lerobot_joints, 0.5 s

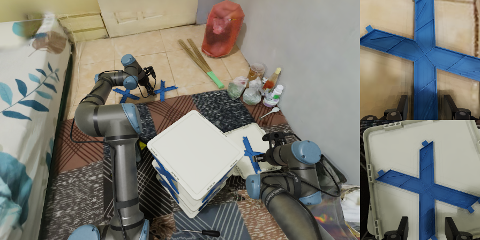R joints -78 -84 -137 -29 93 -6, 458 -326 121, 36 12 -93, 31 -95 0, 48. L joints -74 -150 -50 -65 70 75, 890 321 12, 18 -32 -93, -87 -50 0, 48. Camera 28 -15 943, 57 10 -81, 17 -99 0
{"right_j1.pos": -78.3, "right_j2.pos": -84.2, "right_j3.pos": -136.6, "right_j4.pos": -28.7, "right_j5.pos": 93.2, "right_j6.pos": -6.3, "right_grip.pos": 55, "left_j1.pos": -74.1, "left_j2.pos": -149.7, "left_j3.pos": -49.6, "left_j4.pos": -64.7, "left_j5.pos": 70.2, "left_j6.pos": 74.9, "left_grip.pos": 55}

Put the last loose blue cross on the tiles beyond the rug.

{"right_j1.pos": -78.6, "right_j2.pos": -86.8, "right_j3.pos": -138.0, "right_j4.pos": -24.7, "right_j5.pos": 93.3, "right_j6.pos": -6.6, "right_grip.pos": 55, "left_j1.pos": -74.1, "left_j2.pos": -149.7, "left_j3.pos": -49.4, "left_j4.pos": -64.9, "left_j5.pos": 70.2, "left_j6.pos": 74.9, "left_grip.pos": 55}
